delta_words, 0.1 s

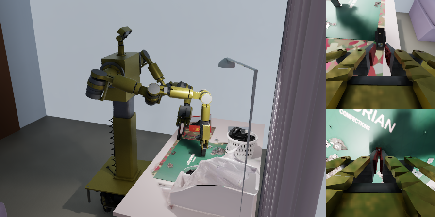R 241 856 1558, 0 100 0, -9 0 100, 5. L 124 848 1843, -22 67 -71, -95 1 30, 21. Base. Camera 872, 0 34 94, 100 0 0

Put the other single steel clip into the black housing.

R left 2 down 1 near 1 tipaway 0 close 5 L right 0 close 5 B500500500
